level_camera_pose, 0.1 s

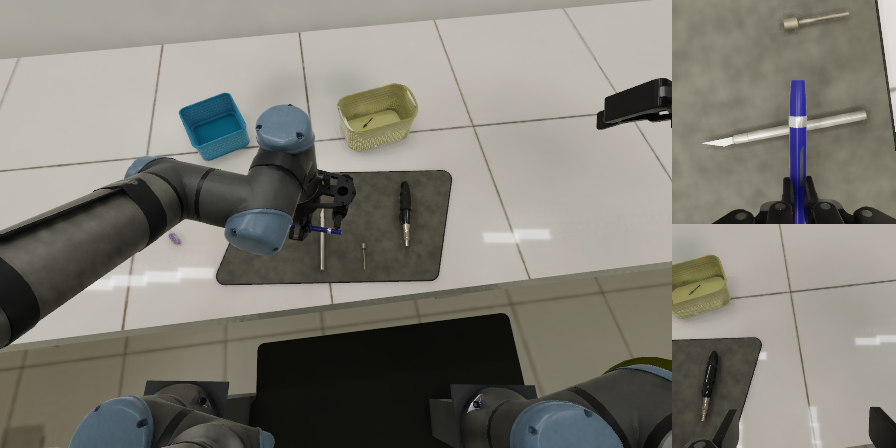R 363 329 294, 0 89 46, 100 0 0, 87. L -70 666 311, 1 100 1, -17 1 -99, 10. Camera 748, -1 90 43, 100 1 0
R591582323500589546600500500087 L483667328501600501483501401010

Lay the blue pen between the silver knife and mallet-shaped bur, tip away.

L490667328500600500437500422000
